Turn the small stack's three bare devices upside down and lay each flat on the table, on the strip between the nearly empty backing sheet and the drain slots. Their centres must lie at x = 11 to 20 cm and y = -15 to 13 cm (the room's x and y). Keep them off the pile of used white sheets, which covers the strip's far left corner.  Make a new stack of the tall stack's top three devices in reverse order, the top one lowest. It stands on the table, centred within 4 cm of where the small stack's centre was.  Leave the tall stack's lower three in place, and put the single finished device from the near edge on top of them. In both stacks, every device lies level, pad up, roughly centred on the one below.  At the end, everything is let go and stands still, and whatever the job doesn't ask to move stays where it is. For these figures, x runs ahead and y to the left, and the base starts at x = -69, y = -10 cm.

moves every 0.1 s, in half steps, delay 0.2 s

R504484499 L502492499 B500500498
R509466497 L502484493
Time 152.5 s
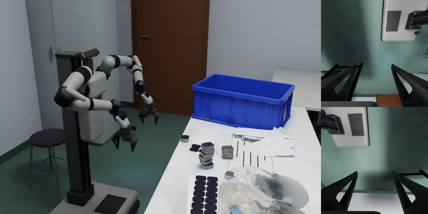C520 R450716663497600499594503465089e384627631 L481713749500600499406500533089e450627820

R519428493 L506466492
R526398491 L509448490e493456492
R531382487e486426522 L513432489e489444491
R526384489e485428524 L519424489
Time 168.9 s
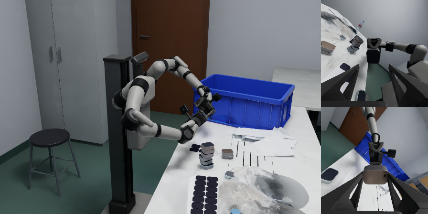C520 R554670679533501595567430477057e467644601 L558670691467500405433429523075e521624794

hold
L498500488
L494502477
L487504458
L479504440
L477502440
L482500449
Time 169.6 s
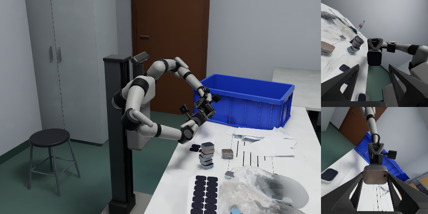C520 R554670679533501594567429477057e467644601 L557670685468501405433429522075e523626793

L491500467
L493500481
L497502492
L501502496
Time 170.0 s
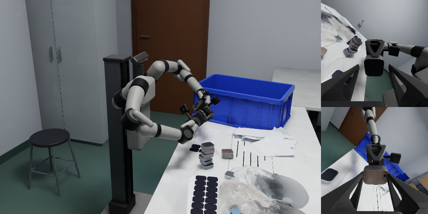C520 R554670679533501594567429477057e467644601 L554670678467500405433429523075e526629791

L501502497502498499460
L501502497502498499460
L502502499500498500460
L500500500500500500460
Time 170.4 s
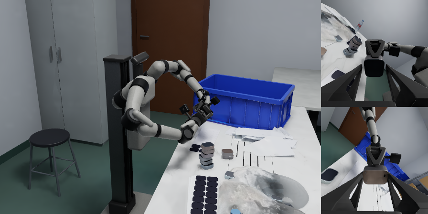C520 R554670679533501594567430477057e467644601 L554670678468501405433429522046e526629791

L500500500500500500460
L500500500500500500460
R500500500500500500527
R500500500500500500527
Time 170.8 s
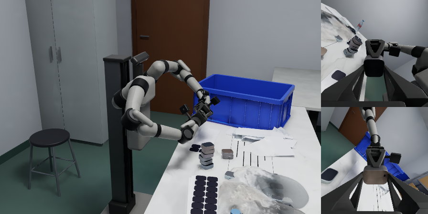C520 R554670679533501594567429477057e467644601 L554670678468501405433429522046e526629791

R500500500500500500524
R500500500500500500505
hold
hold
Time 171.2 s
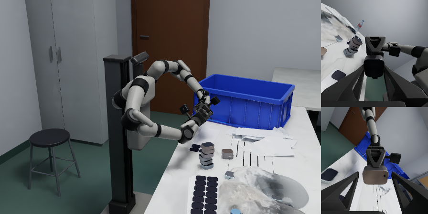C520 R554670679533501594567429477082e467644600 L554670678468501405433429522046e526629791

hold
R497500491 L503500509
R495500480 L508502518
R503510467490502508500 L521514531513506489490
R515520457477506514500 L538528542524512479490
R529526456464510519500 L552536539536520464490
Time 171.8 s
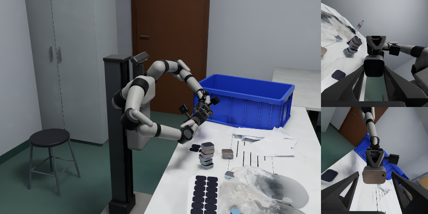C520 R553669677532501595568430478083e466642600 L555672680467503406433429521046e526629791

R538528464459510523500 L557540531543526458490
R539528467458508525500 L554542522544528457490
R539526467456510526500 L554544522544528457490
R542526469456510526500 L557542525544526457490
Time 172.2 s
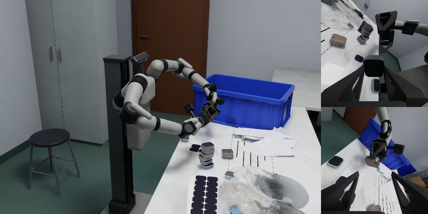C520 R560674670535531588577436492083e466634600 L566684689459541418418444513046e529627788

R541522473458508525500 L557542525544526457490
R540522475459508523500 L559542524544526457490
R540524474457508523500 L558546527547526458490
R540528474458508525500 L556548527548526460490
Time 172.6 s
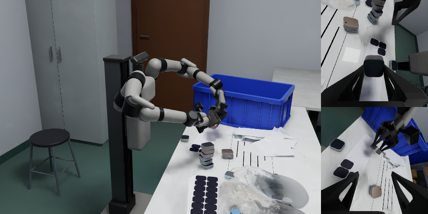C520 R569680663533562571587450503083e470628602 L579694695465576445406467514046e535626780

R540528474458508525500 L558544527548526460490
R540530474458508525500 L559542524545524459490
R540532474458508525500 L559542524545524459490
R540534475458506525500 L549542519536518469490
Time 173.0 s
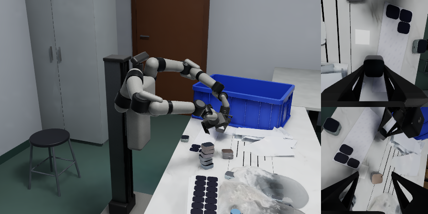C520 R577686656524586545595469509083e481625607 L590706702484597480404489524046e540626771

R538536474458506525500 L540538512525514474490
R536534477460508525500 L525530506512506485490
R536532477460508525500 L511526502504500494490
R529522486470504517500 L509516501
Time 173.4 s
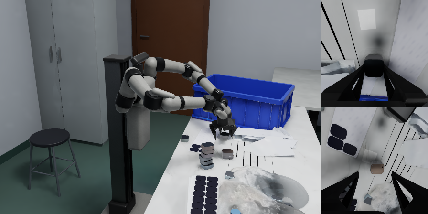C520 R585693649509598517599489509083e494625614 L596715705498600499406498533046e543627765

R518514496481502511500 L507508502
R507508495489502506500 L505506502
R502504493495502504500 L503506503
R498502494 L503508503
